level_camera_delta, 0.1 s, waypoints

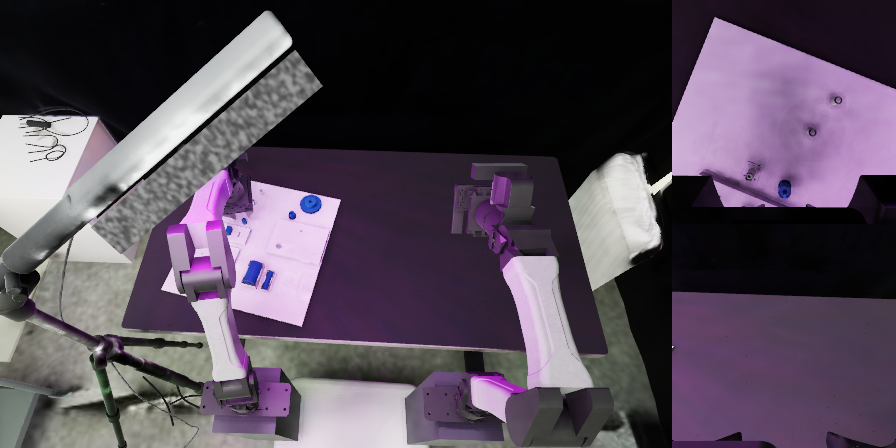R 282 759 440, 0 66 75, 100 0 -1, 73. L -274 943 567, -5 94 34, 99 0 13, 35. Camera 998, -2 87 50, 100 2 0

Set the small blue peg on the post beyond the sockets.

R500501500500500500500 L499514502500499500501
